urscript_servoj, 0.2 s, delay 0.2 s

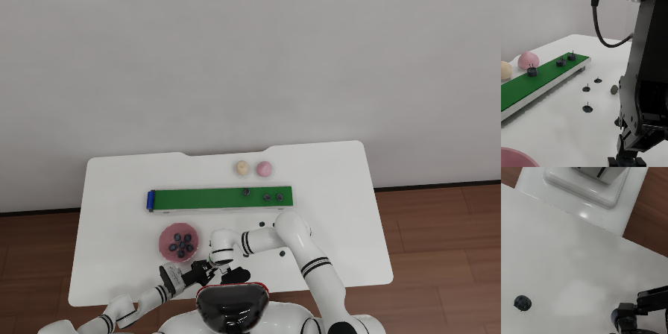R joints 89 114 -160 -70 78 55 251, 228 85 80, 2 17 -98, -41 90 15, 1. L joints -3 -85 159 77 -11 26 -14, 222 98 59, 41 -75 -53, -88 -48 0, 23. Camera 65 -43 1296, 40 -2 -92, -8 -100 -1
servoj([1.5581, 1.9951, -2.7892, -1.2304, 1.3575, 0.9638, 4.3861]) # right
rq_move(252) # right
servoj([-0.0437, -1.4882, 2.7756, 1.3381, -0.1991, 0.4550, -0.2526]) # left
rq_move(156) # left

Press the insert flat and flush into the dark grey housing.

servoj([1.5278, 2.0330, -2.7643, -1.1937, 1.3197, 0.9834, 4.3642]) # right
rq_move(255) # right
rq_move(182) # left
